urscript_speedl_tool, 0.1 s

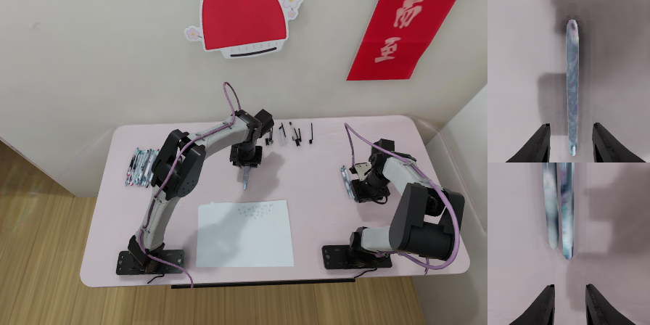R 377 888 352, 1 100 -1, 99 -1 13, 22. L -1 886 475, -1 100 0, 99 1 -11, 30. Camera 934, -1 88 48, 100 1 0

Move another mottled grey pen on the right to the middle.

speedl(in_tool([-0.003, 0.001, 0.009, 0.00, 0.00, 0.00]), a=5) # right
rq_move(194) # right
speedl(in_tool([0.001, -0.001, 0.006, 0.00, 0.00, 0.00]), a=5) # left
rq_move(169) # left
